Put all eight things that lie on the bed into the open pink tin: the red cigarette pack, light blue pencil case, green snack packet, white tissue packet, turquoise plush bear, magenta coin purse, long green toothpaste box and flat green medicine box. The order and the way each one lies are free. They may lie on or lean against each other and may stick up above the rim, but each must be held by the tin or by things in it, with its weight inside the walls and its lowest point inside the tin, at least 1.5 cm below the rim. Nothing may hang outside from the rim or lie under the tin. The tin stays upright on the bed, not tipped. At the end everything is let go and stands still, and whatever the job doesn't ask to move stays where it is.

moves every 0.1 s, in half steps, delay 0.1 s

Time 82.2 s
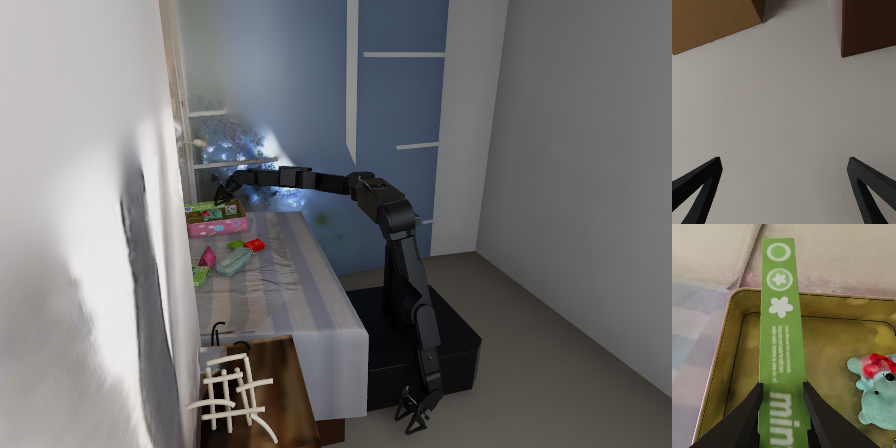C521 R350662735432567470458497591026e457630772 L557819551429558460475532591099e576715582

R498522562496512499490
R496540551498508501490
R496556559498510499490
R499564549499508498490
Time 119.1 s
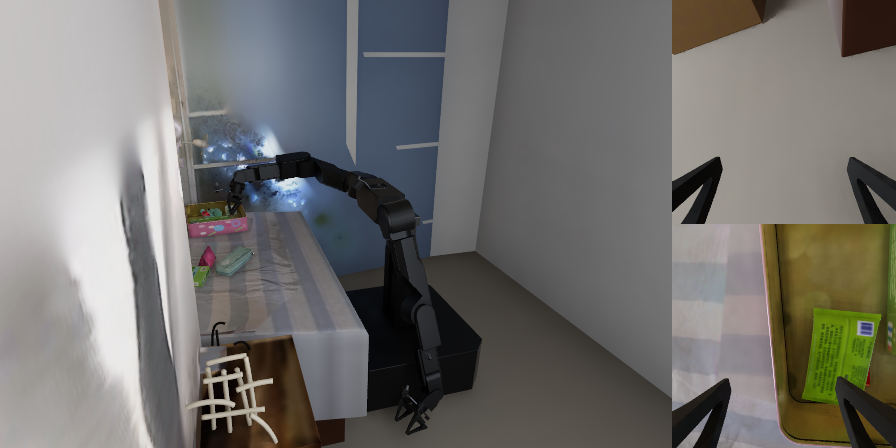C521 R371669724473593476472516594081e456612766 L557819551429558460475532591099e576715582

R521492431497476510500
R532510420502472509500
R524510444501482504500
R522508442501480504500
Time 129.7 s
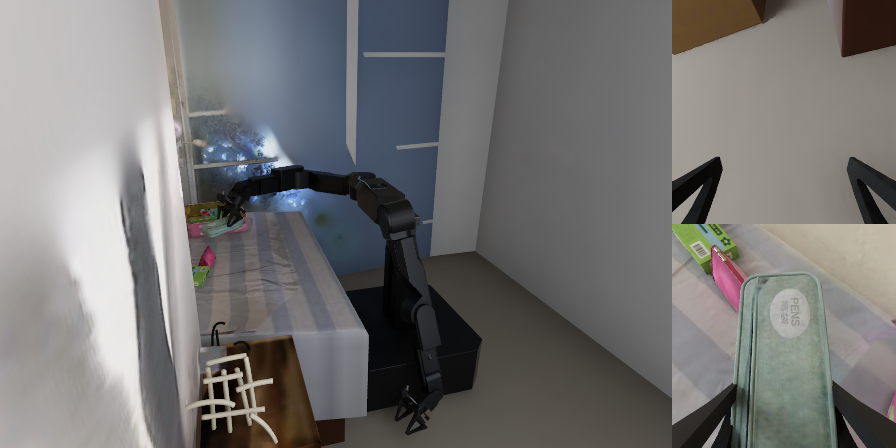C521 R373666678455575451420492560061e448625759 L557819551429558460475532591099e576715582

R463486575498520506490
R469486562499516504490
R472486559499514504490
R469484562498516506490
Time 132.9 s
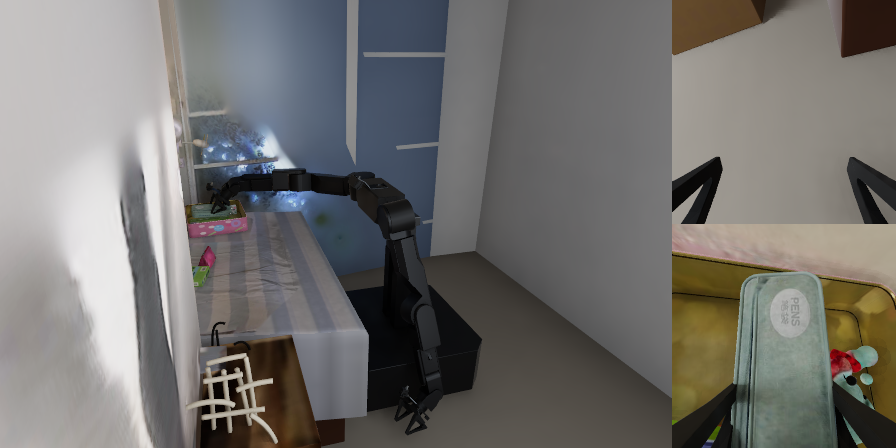C521 R340674749429570488465479591061e450630763 L557819551429558460475532591099e576715582

R498510499
R498514499
R498508499
hold
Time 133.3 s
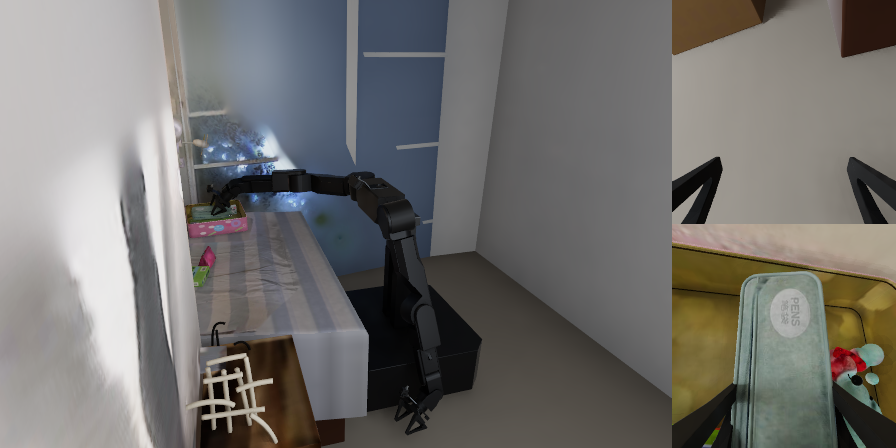C521 R340677749429570488465479591061e450631763 L557819551429558460475532591099e576715582

R497496497
R497496497
R497496497
R498496499
R498496499
R498496499
R498496499
R498496499
R498496499
R498496499
R498496499
R498496499
R498496499499500502520
R498496499499500502520
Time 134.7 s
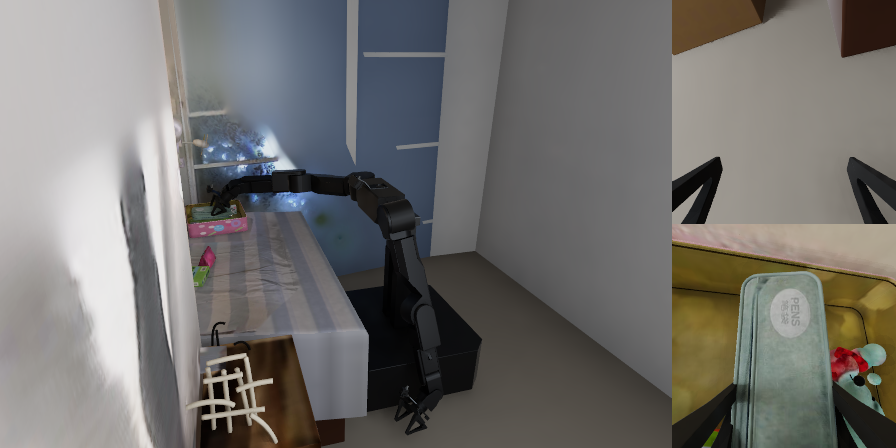C521 R340677749429569488465479591061e450631762 L557819551429558460475532591099e576715582

R499496498500500500518
hold
hold
hold
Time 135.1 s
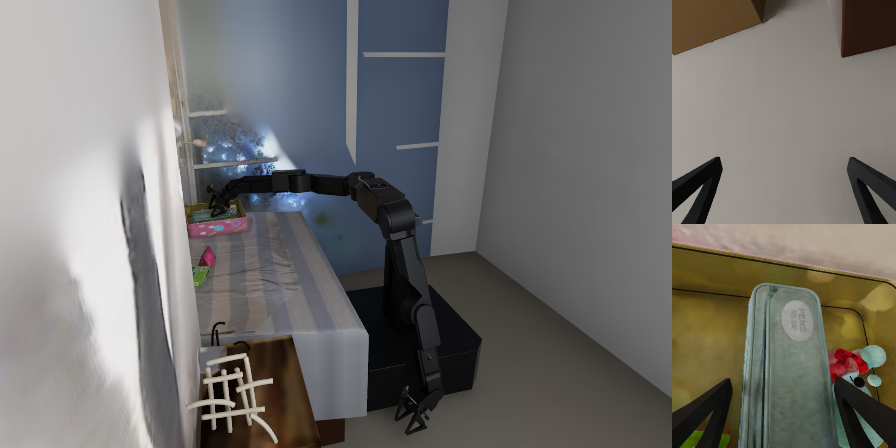C521 R339677749429569488465479591079e450631762 L557819551429558460475532591099e576715582

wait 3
R500492500
R500484500
R500464492
R502444486497498503500
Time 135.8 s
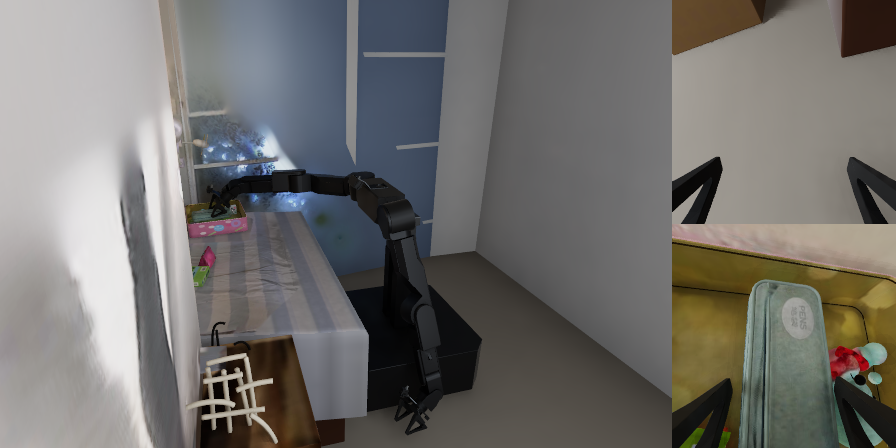C521 R340677749430571489465479591079e450631762 L557819551429558460475532591099e576715582

R509440459496490505500
R516448440495484505500
R514466456495486503500
R516476448495486503500
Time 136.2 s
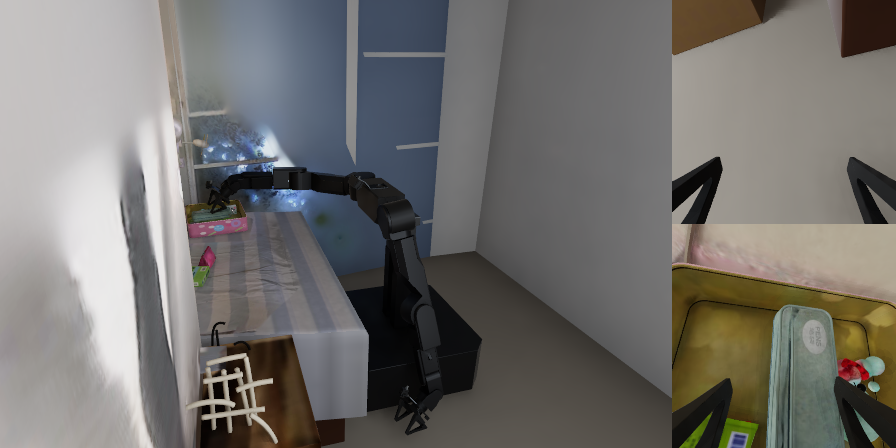C521 R341669741430570485459479589079e451628764 L557819551429558460475532591099e576715582

R521480439495486503500
R525480424493480502500
R525488422494478500500
R526496428496480501500
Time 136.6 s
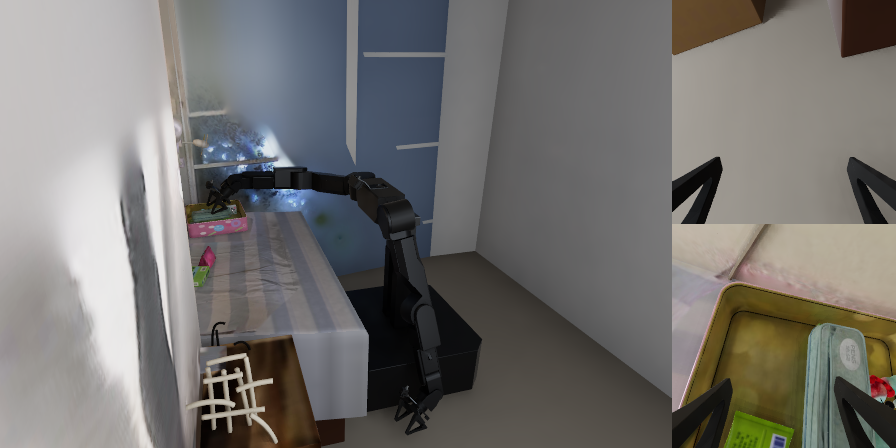C521 R345667730432569477451480585079e451628764 L557819551429558460475532591099e576715582

R527500422496480501500e500522500
R527500416494476500500e497524497
R527510416494476498500
R528514414497476497500
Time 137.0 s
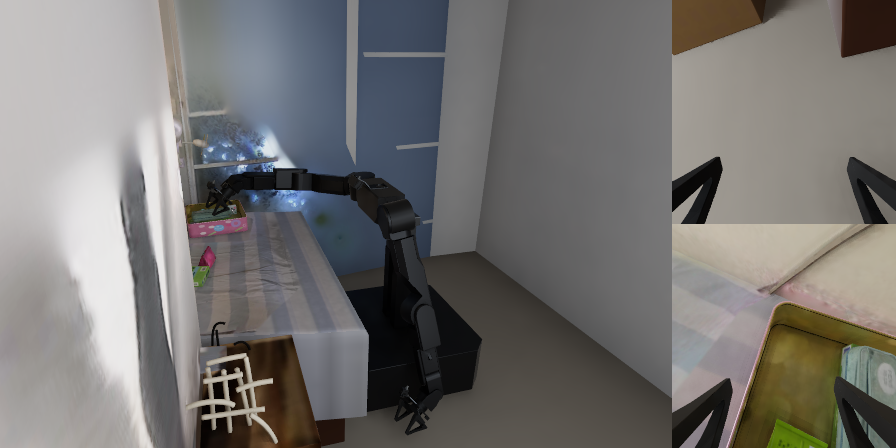C521 R348665719434568468442481580079e451630765 L557819551429558460475532591099e576715582

R531510411496476499500
R529510415494476498500
R531512415495476496500
R529510415495476496500
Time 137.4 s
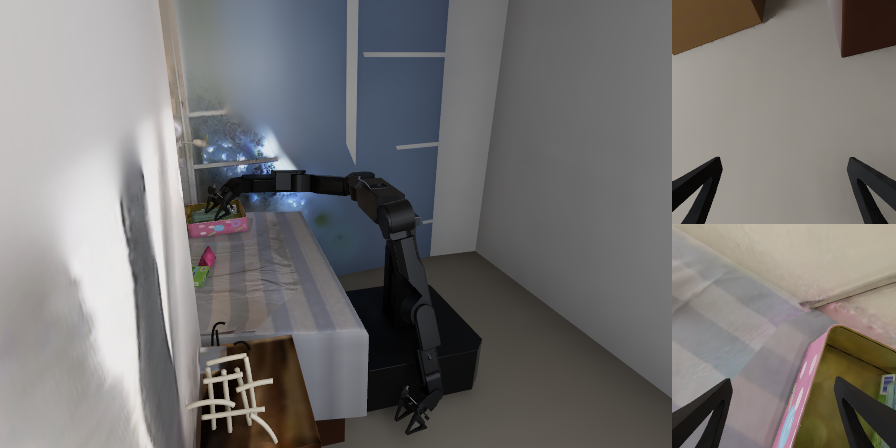C521 R352666705440568458431482570079e449631762 L557819551429558460475532591099e576715582

R530510413494476498500
R529512415494476498500e484524475
R531514415495476496500e485526473
R528514419495478496500
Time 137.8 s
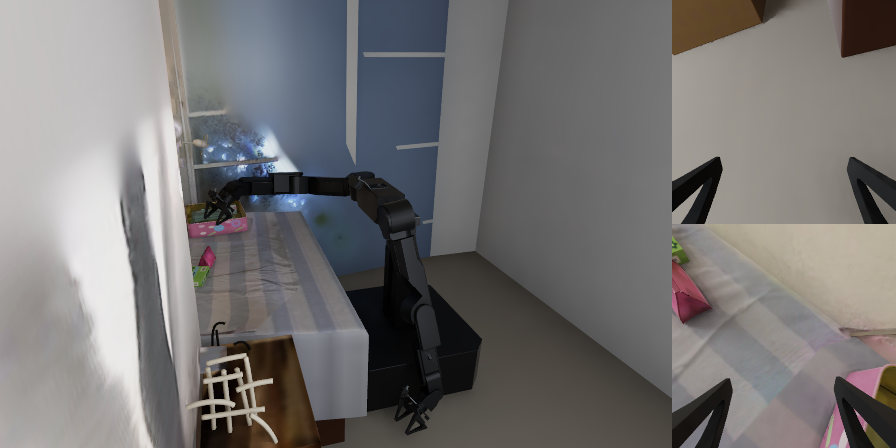C521 R357666688449567447420485558079e446633756 L557819551429558460475532591099e576715582

R527510424497478497500
R524508426497480497500
R521510429497482497500
R521508429495482496500
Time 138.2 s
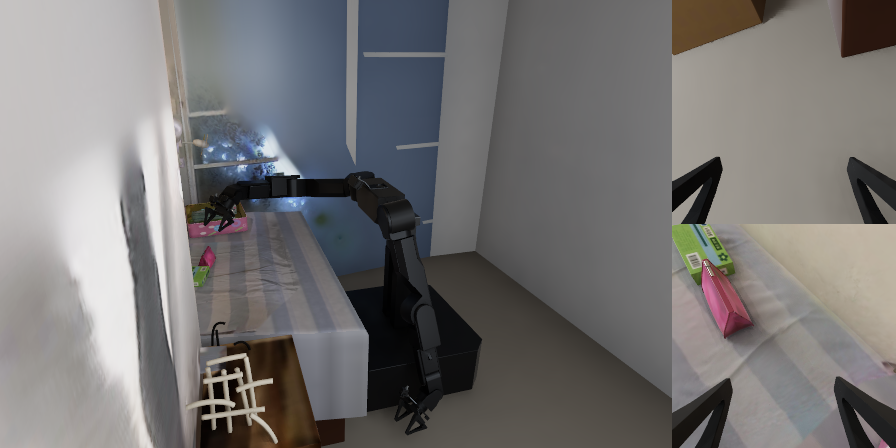C521 R363668673458567439412486545079e443635750 L557819551429558460475532591099e576715582

R520506435495486496500
R517506445497488497500
R516506455497488497500
R510506472499494498500e494514484
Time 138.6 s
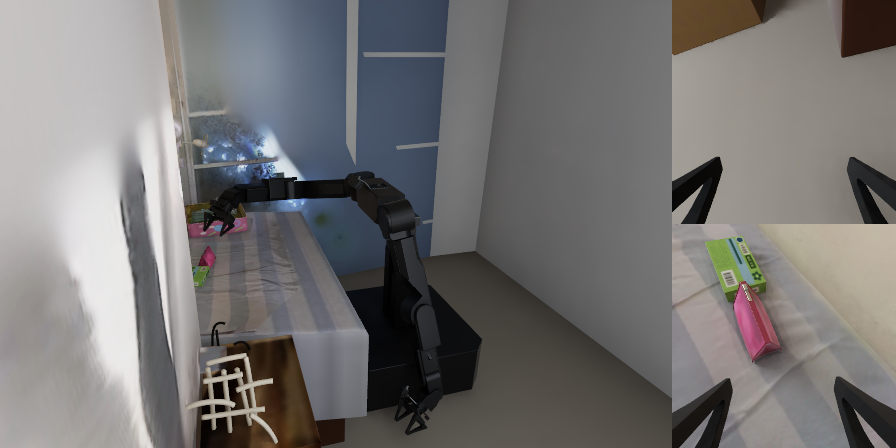C521 R366669660465567434408488536079e440635743 L557819551429558460475532591099e576715582

R506504477499496498500e497514487
R508504477
R508512477499496498500
R512512480499494498500
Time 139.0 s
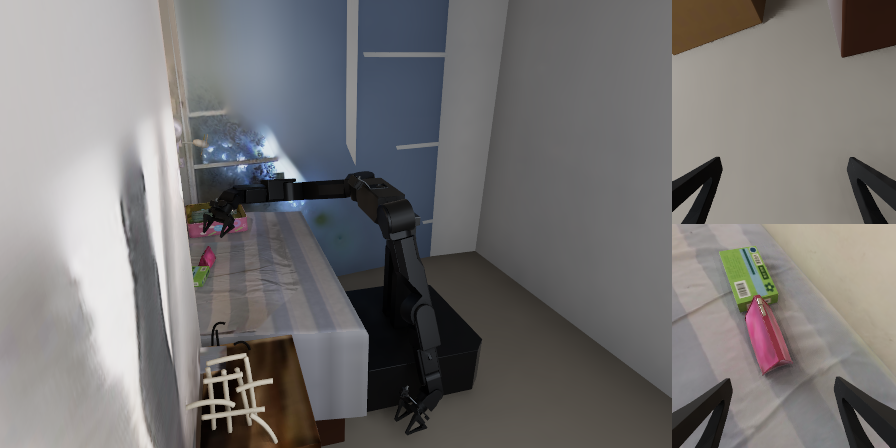C521 R368668656468566432406488533079e439636740 L557819551429558460475532591099e576715582

R507510483
R505510491
R505510491498498499500
R505510489
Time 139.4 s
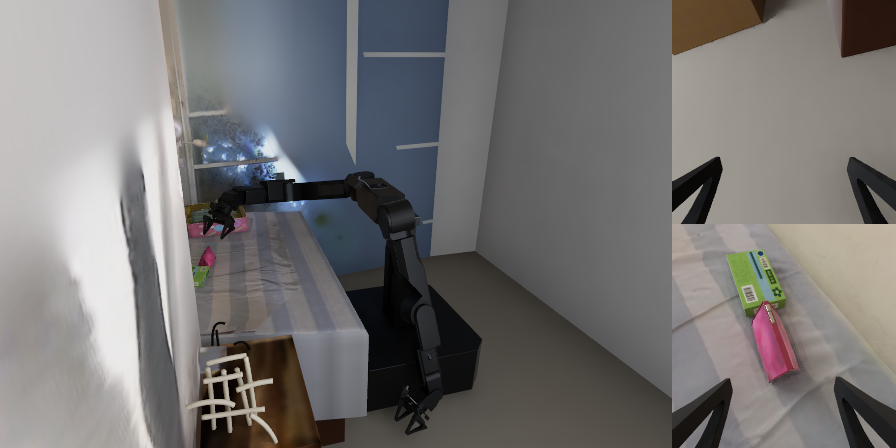C521 R369668653470566431406489531079e439636738 L557819551429558460475532591099e576715582

R506510485499496498500
R507512489
R503510497
R501508502
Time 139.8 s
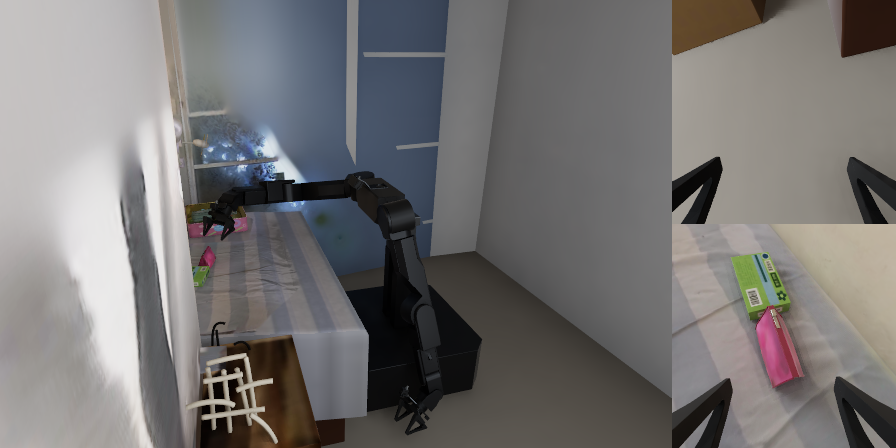C521 R369669651471566431405489529079e438636737 L557819551429558460475532591099e576715582

R501508502
R501508502
R501508502
R501508502
R499506504
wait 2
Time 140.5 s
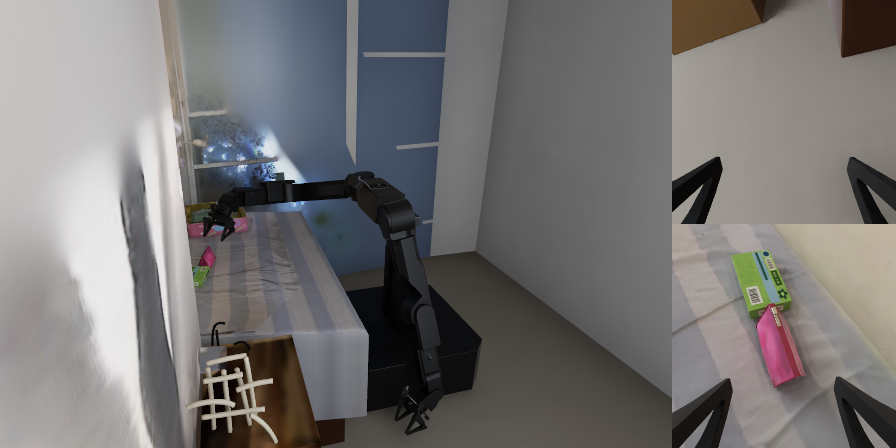C521 R370669651471566431405489529079e438637737 L557819551429558460475532591099e576715582

hold
hold
R500506494500500500487
R497510489500500500487
R494524478500500500493
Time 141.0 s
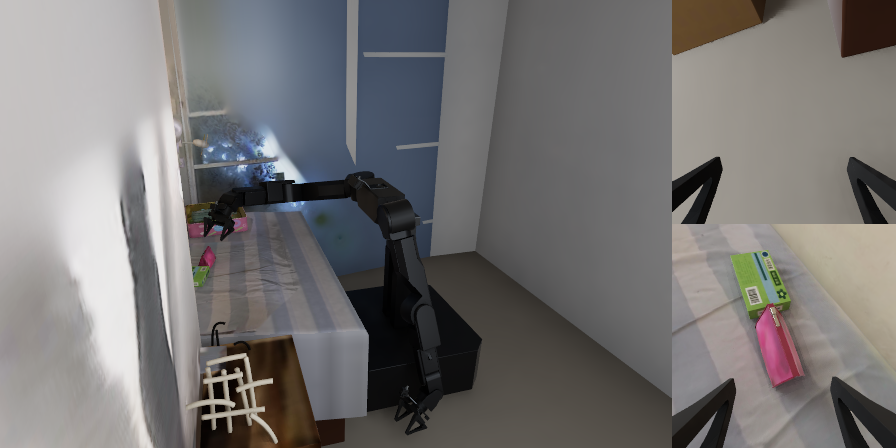C521 R369669651471566431405489530069e438637736 L557819551429558460475532591099e576715582

R492536462
R489548456
R488548459
R488544470
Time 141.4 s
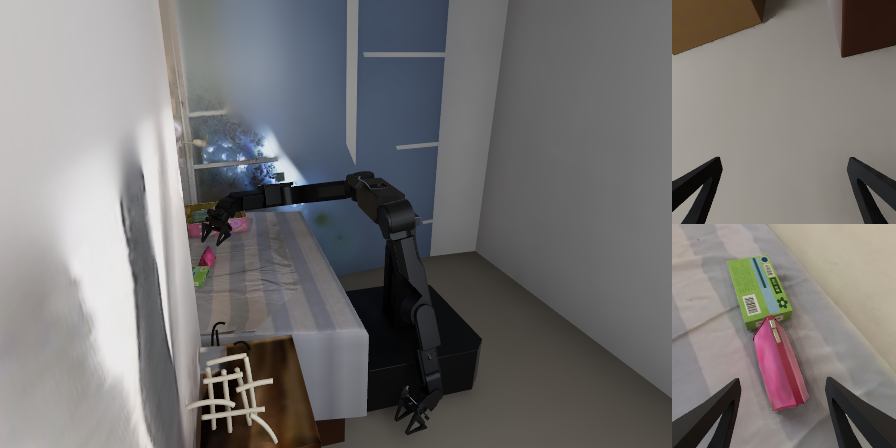C521 R367674644471564429405490529066e437638730 L557819551429558460475532591099e576715582

R490532485
R492526490
R493524488
R497520489
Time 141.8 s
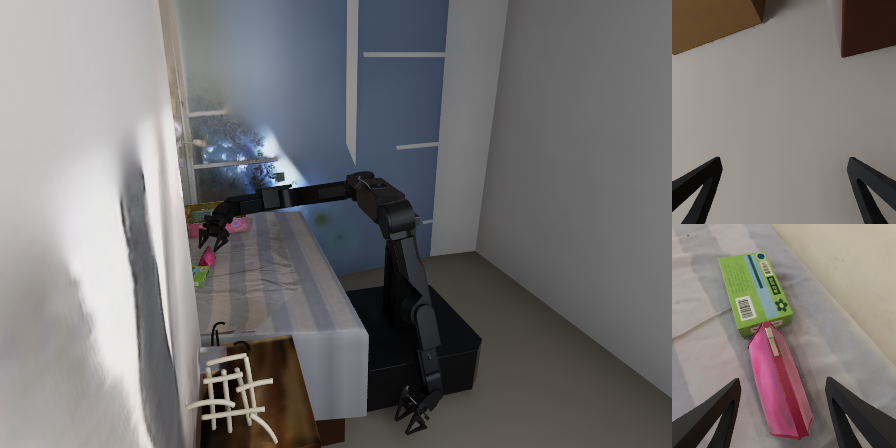C521 R365678641471565429405490530066e436639724 L557819551429558460475532591099e576715582

R500520485
R497518489
R497522489
R499518489
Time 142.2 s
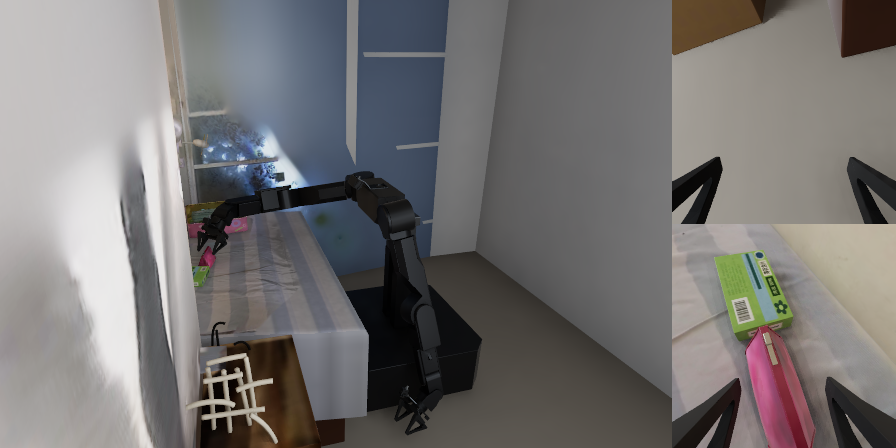C521 R364680638471565429405490530066e436639721 L557819551429558460475532591099e576715582

R500516492
R498518491
R498518491
R500516492
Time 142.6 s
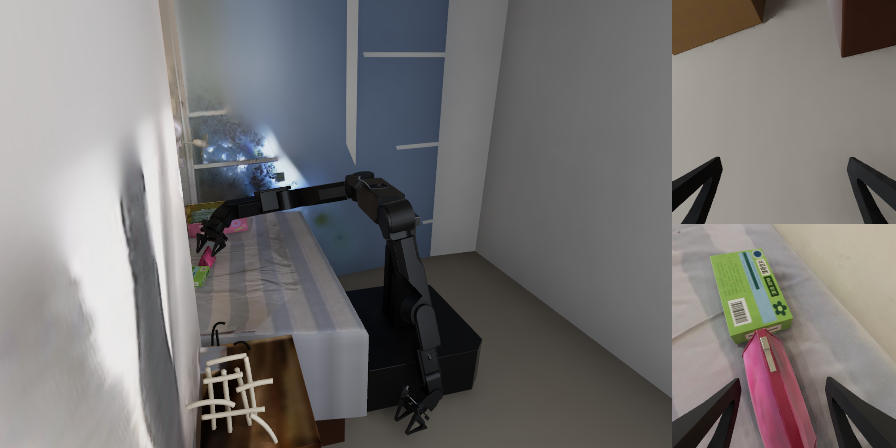C521 R363682637471565430405490530066e436640718 L557819551429558460475532591099e576715582

R502510494
R501510498
R503510497
R503508497
